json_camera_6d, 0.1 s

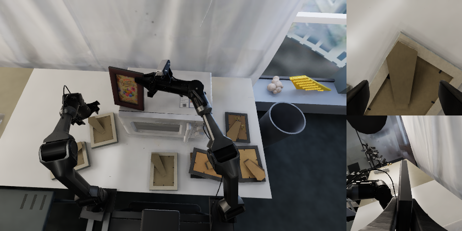R -134 -144 707, -97 -21 9, 21 -67 71, 13. L -448 8 968, -11 34 93, 69 -65 32, 75. Camera 992, 2 -43 -90
{"right": {"position": [-0.134, -0.144, 0.707], "rotation": [0.085, -0.709, -0.700, 0.211, -0.674, 0.708], "gripper": 0.013}, "left": {"position": [-0.448, 0.008, 0.968], "rotation": [-0.716, -0.678, 0.166, 0.690, -0.651, 0.317], "gripper": 0.075}}

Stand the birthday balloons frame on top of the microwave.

{"right": {"position": [-0.137, -0.141, 0.714], "rotation": [0.075, -0.707, -0.703, 0.217, -0.676, 0.704], "gripper": 0.052}, "left": {"position": [-0.448, 0.008, 0.968], "rotation": [-0.716, -0.678, 0.166, 0.690, -0.651, 0.317], "gripper": 0.075}}
